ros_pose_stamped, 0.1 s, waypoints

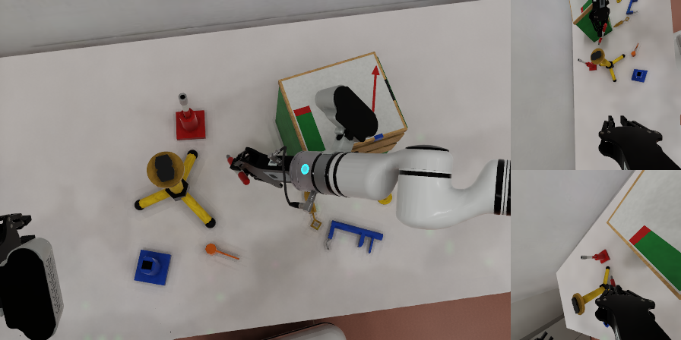R 392 -15 136, 38 57 -73, -44 -58 -68, 10. L 344 295 233, 52 -8 -85, -84 12 -53, 22. Camera 171 13 935, 25 -6 -97, -23 -97 0
right_pose: {position: {x: 0.3921, y: -0.0149, z: 0.1355}, orientation: {x: -0.884, y: 0.289, z: -0.099, w: 0.354}}
right_gripper: {position: 0.0104}
left_pose: {position: {x: 0.3436, y: 0.2947, z: 0.2332}, orientation: {x: -0.630, y: 0.726, z: -0.209, w: 0.180}}
left_gripper: {position: 0.0222}

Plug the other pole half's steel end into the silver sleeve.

right_pose: {position: {x: 0.3916, y: -0.0152, z: 0.1349}, orientation: {x: -0.884, y: 0.291, z: -0.097, w: 0.353}}
right_gripper: {position: 0.0000}
left_pose: {position: {x: 0.3435, y: 0.2947, z: 0.2331}, orientation: {x: -0.629, y: 0.727, z: -0.209, w: 0.179}}
